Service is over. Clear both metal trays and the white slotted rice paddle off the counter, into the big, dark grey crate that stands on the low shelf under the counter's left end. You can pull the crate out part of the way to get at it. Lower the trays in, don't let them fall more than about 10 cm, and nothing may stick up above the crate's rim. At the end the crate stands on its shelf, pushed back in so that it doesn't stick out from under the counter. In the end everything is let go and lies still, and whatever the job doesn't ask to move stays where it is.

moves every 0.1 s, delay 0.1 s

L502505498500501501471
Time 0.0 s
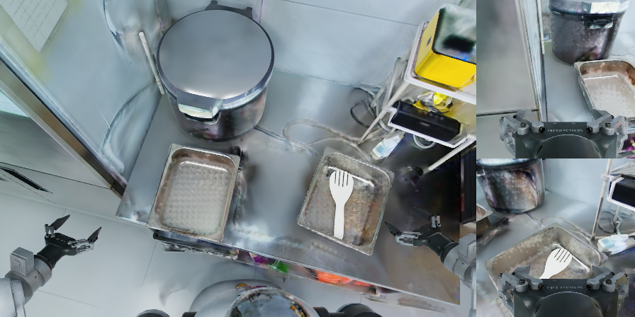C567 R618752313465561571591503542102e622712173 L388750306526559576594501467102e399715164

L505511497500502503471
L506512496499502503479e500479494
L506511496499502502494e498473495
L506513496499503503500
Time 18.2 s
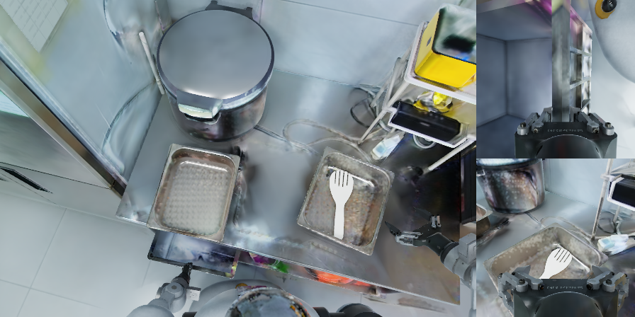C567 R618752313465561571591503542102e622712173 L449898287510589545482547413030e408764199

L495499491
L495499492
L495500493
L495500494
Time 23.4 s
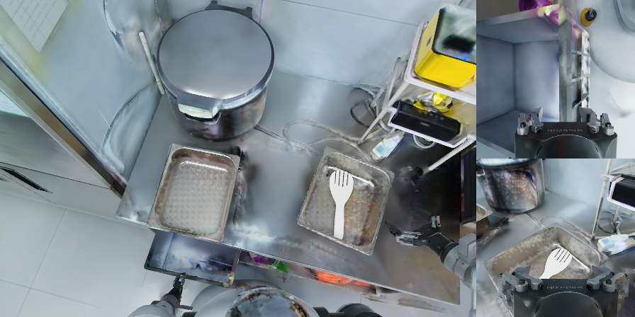C567 R618752313465561571591503542102e622712173 L444880271510588546481547414064e396747188

L494484505500501501500
L496484504
L496484506
L495485505500501500500
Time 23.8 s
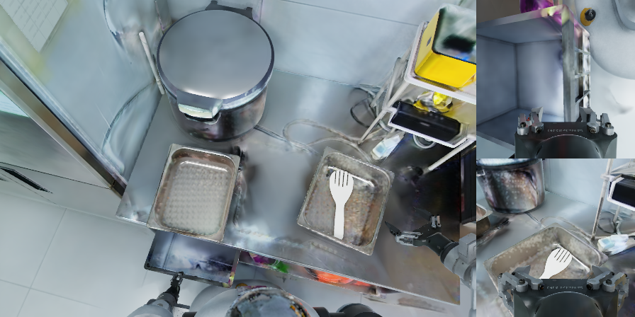C567 R618752313465561571591503542102e622712173 L442875272510589545480546414064e392743189

L495485505
L496484505e496491496
L497489504e499494495
L497489504500501500500
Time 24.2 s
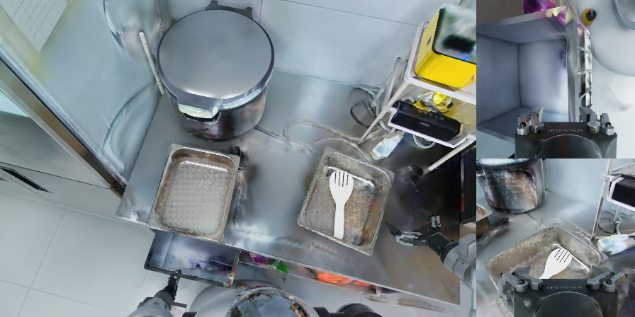C567 R618752313465561571591503542102e622712173 L441869273511589544479546414064e390739189

L496487505
L495485507
L496485506500501500500
L496485505
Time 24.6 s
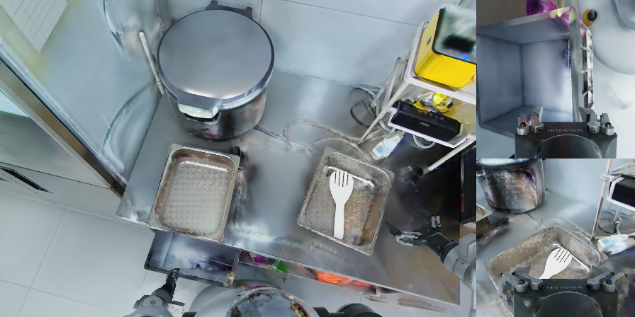C567 R618752313465561571591503542102e622712173 L439864274512589544478545414064e387736189

L496484506500501500500
L496485505
L495485506501501501500e495490499
L497489504e498493497
